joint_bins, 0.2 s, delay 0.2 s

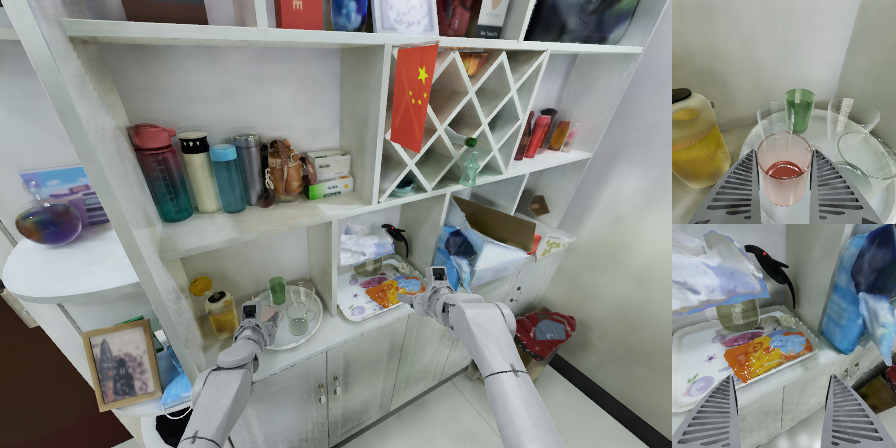R joints -68 0 0 -102 -1 -54 -1, 522 -242 143, 77 -3 -64, -2 -100 2, 119. L joints 78 -1 0 -91 -3 25 7, 491 256 84, 84 10 -53, 12 -99 0, 72. Base. Camera -104 27 788, 86 0 -51, 0 -100 0

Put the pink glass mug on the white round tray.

128 128 128 128 128 128 128 253 128 128 128 129 128 127 128 138 128 128 128
